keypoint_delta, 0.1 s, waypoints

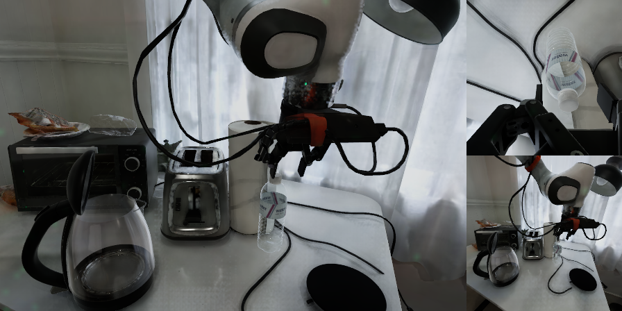R 120 217 529, -4 94 34, -99 2 -16, 58. Camera 440, 1 33 94, 100 -4 0

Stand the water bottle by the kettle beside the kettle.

R498491507499498510490496505
